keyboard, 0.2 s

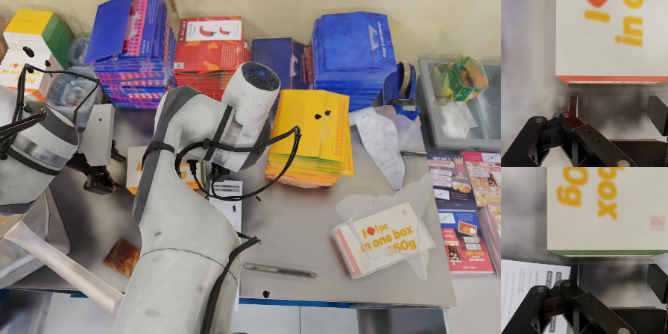R -93 735 338, -33 94 -4, -11 0 99, 73. L -315 737 310, 33 94 4, 11 0 -99, 72. Camera 753, 1 91 41, 100 -1 0

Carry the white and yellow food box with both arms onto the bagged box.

L> x1
